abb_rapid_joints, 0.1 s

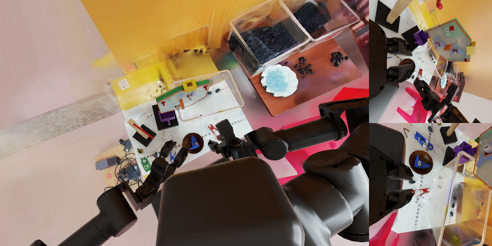R joints 159 -110 -100 -142 -87 6 -69, 221 -180 63, 43 3 -90, 8 -100 0, 29. L joints -28 66 -80 -141 46 17 22, 262 -3 153, 47 -72 -51, -83 -56 3, 29. Camera 158 26 900, 24 -13 -96, -45 -89 1
T_ROB_R: MoveAbsJ [158.6,-109.7,-100.0,-142.1,-87.5,6.3,-68.7], vmax, fine, tool0;
T_ROB_R: g_MoveTo 28.8;
T_ROB_L: MoveAbsJ [-28.3,66.5,-80.3,-140.7,45.7,16.5,21.9], vmax, fine, tool0;
T_ROB_L: g_MoveTo 29.1;

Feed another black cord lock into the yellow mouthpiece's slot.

T_ROB_R: MoveAbsJ [159.0,-111.5,-99.3,-140.2,-86.6,7.0,-68.5], vmax, fine, tool0;
T_ROB_R: g_MoveTo 30.3;
T_ROB_L: MoveAbsJ [-27.7,69.7,-81.2,-140.3,44.7,16.0,19.5], vmax, fine, tool0;
T_ROB_L: g_MoveTo 30.3;
